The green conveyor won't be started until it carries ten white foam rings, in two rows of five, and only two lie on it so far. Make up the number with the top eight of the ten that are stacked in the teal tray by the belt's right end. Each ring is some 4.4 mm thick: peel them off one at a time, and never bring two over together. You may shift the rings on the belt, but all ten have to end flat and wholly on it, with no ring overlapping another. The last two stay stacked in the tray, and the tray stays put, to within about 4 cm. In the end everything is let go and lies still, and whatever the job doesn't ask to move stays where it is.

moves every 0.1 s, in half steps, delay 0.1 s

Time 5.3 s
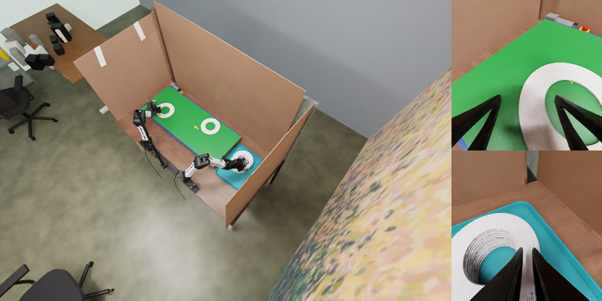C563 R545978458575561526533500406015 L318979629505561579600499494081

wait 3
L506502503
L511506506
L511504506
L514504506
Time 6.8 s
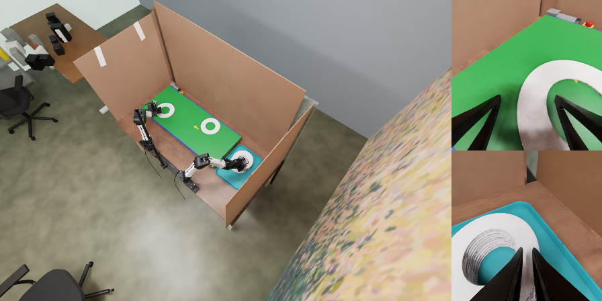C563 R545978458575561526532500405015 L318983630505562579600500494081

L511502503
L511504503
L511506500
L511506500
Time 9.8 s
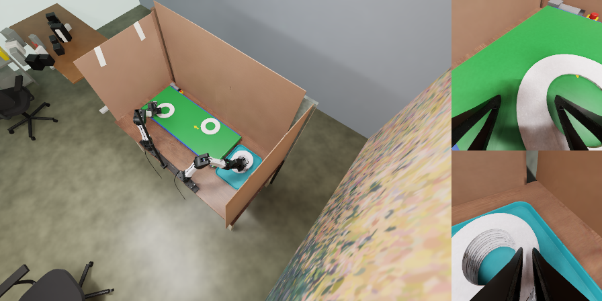C563 R545978458575561526532500405015 L318984628505566575600499495081

L505444523514500497500
L505444523514500497500
L512456521513500499500
L517476514513500499500
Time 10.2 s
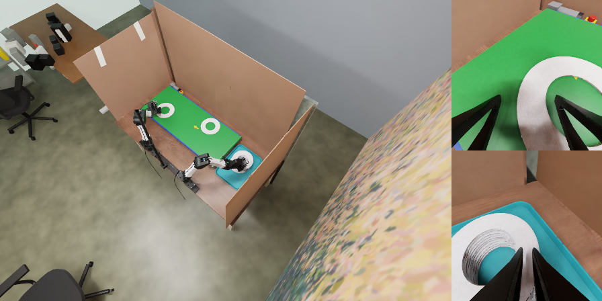C563 R545978458575561526532500405015 L318982629505565576600499495081

L514494506507498499500
L511518497
L506534492
L503538489
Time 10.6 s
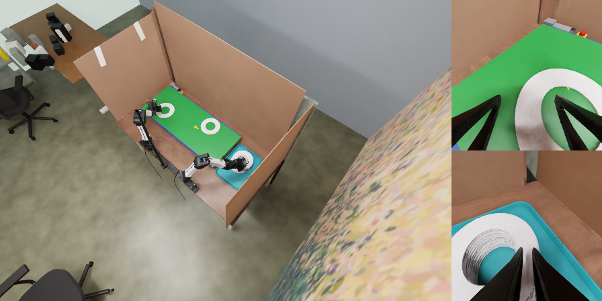C563 R545978458575561526532500405015 L319977632505559581600499494081

L503554483489500500500
L505560482489500500500
L505554482489500500500
L505552482489500500500
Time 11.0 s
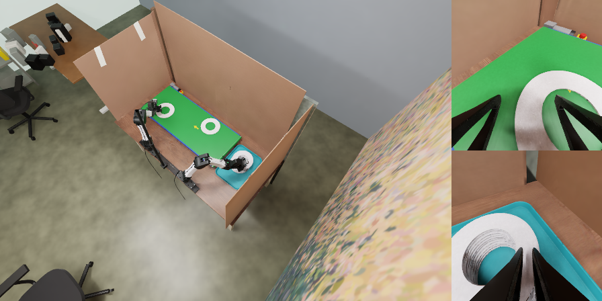C563 R545978458575561526532500405015 L319978632505558582600499495081

L505550482489500500500
L505552482489500500500
L505554482489500500500
L505550482490500498500
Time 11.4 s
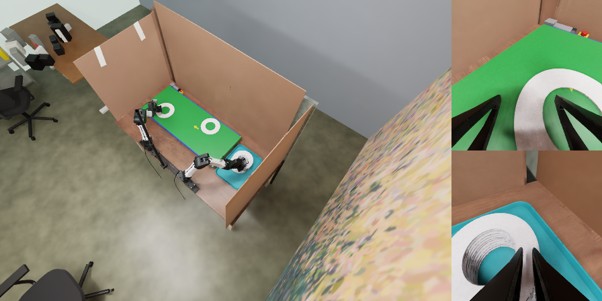C563 R545978458575561526532500405015 L319980632505558581600499495081

L505550482490500498500
L505548482490500498500
L505548482489500500500
L506546480489500500500
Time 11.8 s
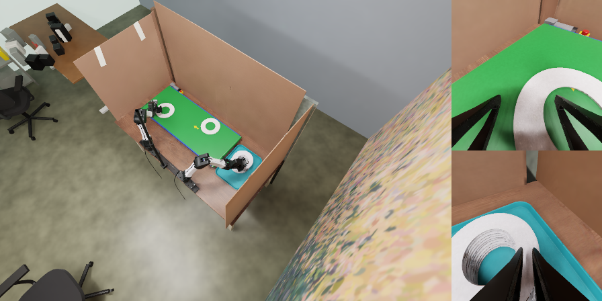C563 R545978458575561526532500405015 L319981633505558582600499495081

L505542482489500500500
L505542482490500498500
L505542482490500498500
L505542482490500498500
L505534482492500500500
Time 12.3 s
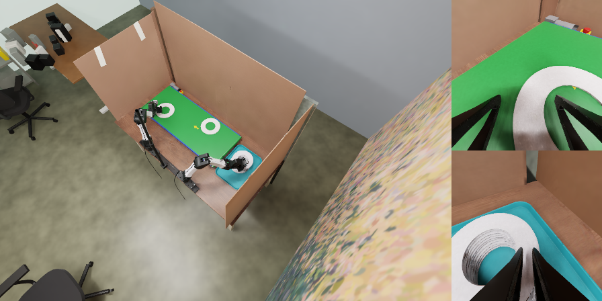C563 R545978458575561526532500405015 L319983632505559581600499495081

L503518492
L501504499
hold
hold
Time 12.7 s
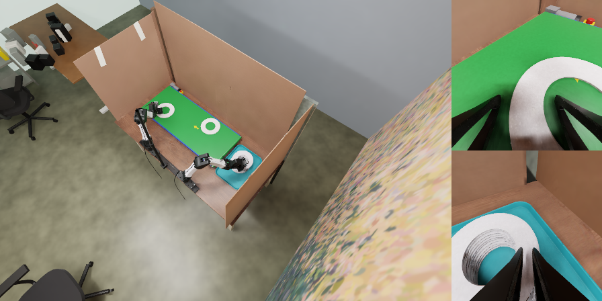C563 R545978458575561526532500405015 L320986630505561579600499495081

hold
R503506500
R507510502
R506510503
R507518502
R510522502
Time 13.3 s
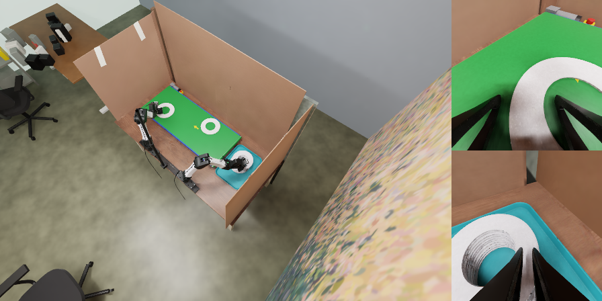C563 R545978458575561526532500405015 L320986630505561579600499495081

R510522502
R511520503
R514514503
R514508503
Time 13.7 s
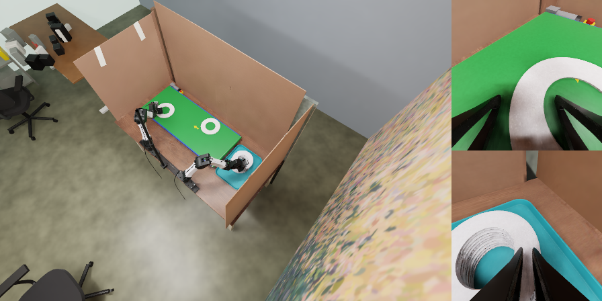C563 R545981458574562526532500405015 L320986630505561579600499495081

R517510503
R520508503
R520506503
R518502502
